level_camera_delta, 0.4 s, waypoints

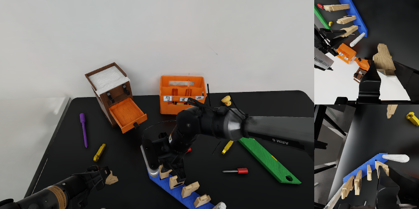R -3 506 186, -31 94 -12, -33 2 94, 13. L -176 450 144, 22 77 59, -87 44 -24, 48. Camera 628, -3 76 65, 100 4 0

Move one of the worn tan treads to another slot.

R496505500501499501494 L504496501500500498495
